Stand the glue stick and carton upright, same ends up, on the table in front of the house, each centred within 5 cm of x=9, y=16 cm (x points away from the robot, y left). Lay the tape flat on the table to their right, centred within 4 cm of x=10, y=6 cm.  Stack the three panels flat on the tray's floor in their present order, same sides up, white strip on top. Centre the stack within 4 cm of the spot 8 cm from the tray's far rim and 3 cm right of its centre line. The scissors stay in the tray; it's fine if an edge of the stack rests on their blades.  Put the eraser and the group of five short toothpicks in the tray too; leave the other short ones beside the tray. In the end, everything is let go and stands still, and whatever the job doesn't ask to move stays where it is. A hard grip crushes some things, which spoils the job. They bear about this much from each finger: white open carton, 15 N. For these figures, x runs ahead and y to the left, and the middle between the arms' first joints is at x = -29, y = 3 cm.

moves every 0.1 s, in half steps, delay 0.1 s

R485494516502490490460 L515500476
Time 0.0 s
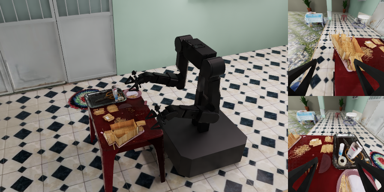C535 R466776673412536468465497594099e570787726 L507778567412536469466497594099e621787597

R470492531505482482460 L531506451
R449478556508486490460 L542504424
R449486556508488488480 L547510424496496495500
R464506542506488484500 L545514434
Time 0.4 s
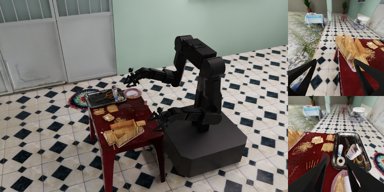C535 R462774677421545458453500588047e562783734 L511776558411535470467496594099e625786591

R459510549507486481500 L545512434
R451510557510482478500 L547514428
R455506551510492489500 L532516450499498494500
R456512548508494488500 L522518466499498494500
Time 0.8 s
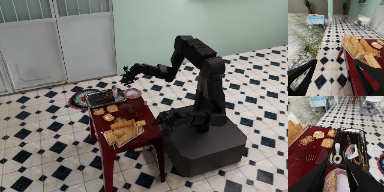C535 R456774684434556450442503581044e552777743 L518775547411534469466497594099e631783585

R468524536504486480500 L515516480
R461522544508492483500 L519516474
R464516542508494488500 L516516482
R478524523503490488500 L509514491
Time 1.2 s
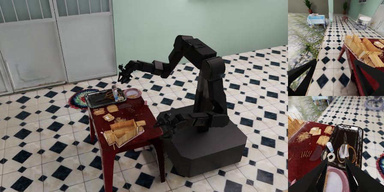C535 R450776690443562446435507576044e544771749 L520776543411535470467497594099e633781582

R480526524505492487500 L506514495
R481520526504496489500 L506514495
R481514522503496492500 L506514495
R489512514504498494500 L506514495
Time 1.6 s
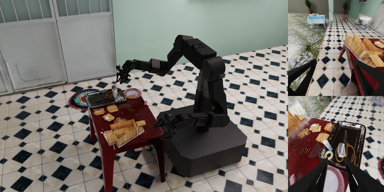C535 R448779692451566443431510572044e540768752 L520776543411535469466497594099e634781582

R488512517504500494500 L506514495
R490512516504498494500 L507510497
R486514517503496492500 L504506498
R488510517504496494500
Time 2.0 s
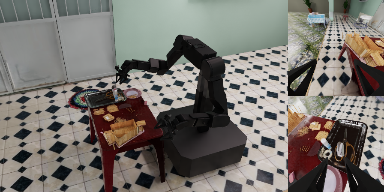C535 R447780694454568443429511570044e538766753 L521777543412536469466497594099e634781582

R490508516
R494506511
R496506506
R496504506
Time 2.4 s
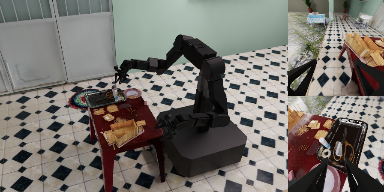C535 R446781695456569443428511569044e536764754 L521777543412536469466497594099e634781582

R496504506
R496502506
R496502506
R496502506
R496502506
R496502506
R496502506
R498502505
hold
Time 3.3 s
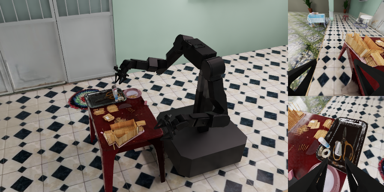C535 R445781695456570443429511569044e536764754 L521777542412536469466498594099e634781582

hold
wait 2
R490524487499506498500
R480542476499508498500
R487540475
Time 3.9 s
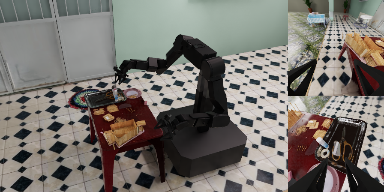C535 R443783696455570445430511571044e535764754 L521777542412536469466498594099e634781582

R494538463
R492536468
R490534469
R495530469
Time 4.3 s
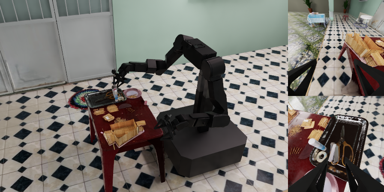C535 R440789694454570446432511572044e533765751 L521777542412536469466498594099e634781582

R498526470
R500520476
R500518476
R499518474
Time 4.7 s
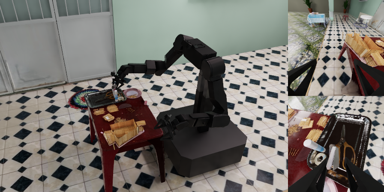C535 R439792692455571446432512572044e532765749 L521777542412536469466498594099e634781582

R498518472
R498520472
R500516476
R504512479
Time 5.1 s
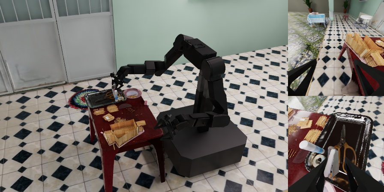C535 R438794691455571446432512572044e531765747 L521777542412536469466498594099e634781582

R505508478
R506506480
R503504483
R502502490
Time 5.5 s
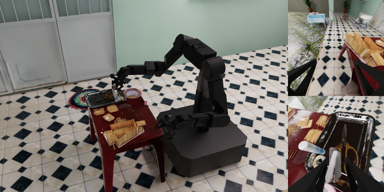C535 R438795689455571445432512572044e531766746 L521777542412536469466498594099e634781582

R502502490
R502502490
R502502490
R502502490
R502502490
R501502493
hold
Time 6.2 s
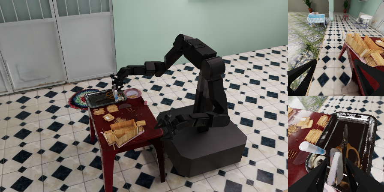C535 R438795688455570445431513572044e531766746 L521777542412536469466498594099e634781582

hold
hold
R500500500500502500495
R500500500500502500495
R501498497499500503495
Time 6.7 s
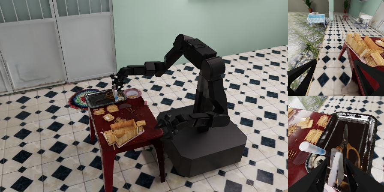C535 R438796688455570445431513572041e531766746 L521777542412536469466498594099e634781582

R502498499499500503495
R503500501500500500495
R503500501500500500495
R503500501500500500495
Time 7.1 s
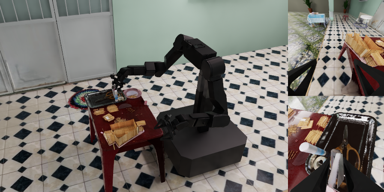C535 R438795688455570445431512572034e531766745 L521777542412536469466498594099e634781582

R503500501500500500495
R503500501500500500495
R503500501500500500495
R503500501500500500495
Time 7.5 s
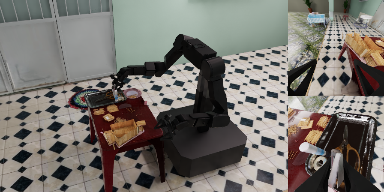C535 R438795688455570445431512572026e531766745 L521777542412536469466498594099e634781582

R503500501500500500495
hold
hold
hold
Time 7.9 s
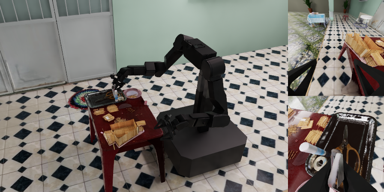C535 R438795688455570445431512572022e531766745 L521777542412536469466498594099e634781582

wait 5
R500500500500500500495
R500500500500500500495
R501500502500500500495
R501500502500500500508
hold
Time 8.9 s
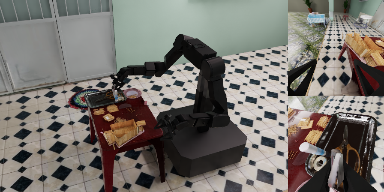C535 R438795688455570445431512572022e531766746 L521777542412536469466498594099e634781582

R501472502
R501446502
R513412494
R525394493498498505500
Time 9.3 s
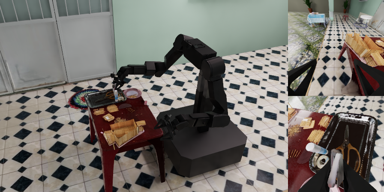C535 R440791687457572446432513572022e531767746 L521777542412536469466498594099e634781582

R548418485497494508500
R560456486499494507500
R573482487499492503500
R547484492500494504500
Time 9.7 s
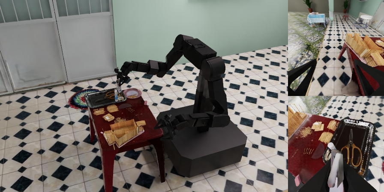C535 R450780685458571444429513570022e536769747 L521777542412536469466498594099e634781582

R538478478498496505500
R547482468497496503500
R564488453497492503500e526510504
R544496467498494501500e516502510
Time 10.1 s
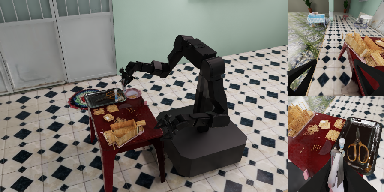C535 R460779681459570442428513568022e542771748 L521777542412536469466498594099e634781582

R539494460502492504500
R536494453502494504500
R547494435501490502500
R537500446498492501500
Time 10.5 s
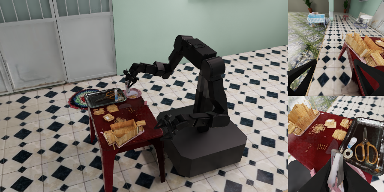C535 R468778673460570441425512565022e544773747 L521777542412536469466498594099e634781582

R530498449499494503500e497504488
R531502447501496502500e492504486
R540502429501490502500
R525494449499492503500
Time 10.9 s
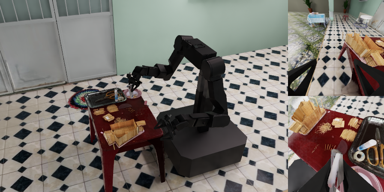C535 R474780663463571440423513563022e545775743 L521777542412536469466498594099e634781582

R525494445498492501500
R526496442501494502500
R534494421497492503500
R526488440495492504500e484504474
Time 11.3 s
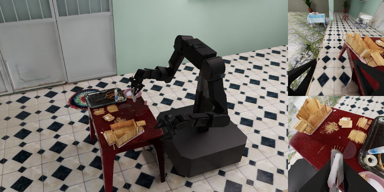C535 R480782653465571439421513560022e545778738 L521777542412536469466498594099e634781582

R523490448497494503500e480500480
R522492446502494504500
R528492435502492504500
R521488444497494503500
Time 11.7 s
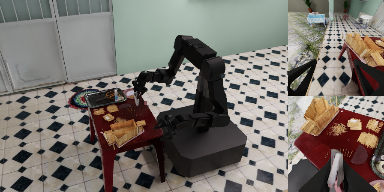C535 R486783643467571438419513558022e544779732 L521777542412536469466498594099e634781582

R523490444497494503500
R523496444500494504500
R535496423498490501500e487506451
R521496444e482500466
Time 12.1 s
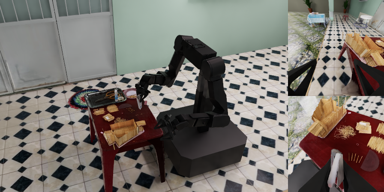C535 R492782632469570436417513554022e544782724 L521777542412536469466498594099e634781582

R515500451
R519506445503496501500
R537506422499490498500
R519502445501494502500
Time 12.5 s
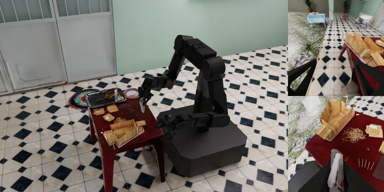C535 R498783621472570435415513551022e544783717 L521777542412536469466498594099e634781582

R515504451501496502500
R519508445501496502500
R534506425500492500500
R522502446e485494463
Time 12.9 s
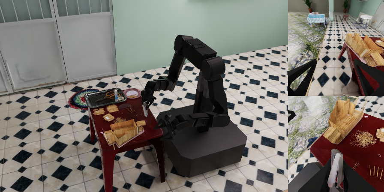C535 R503784611473570433413513548022e544784709 L521777542412536469466498594099e634781582

R516504449503496501500e480492465
R518506443503494503500
R531508429503492501500
R524504445
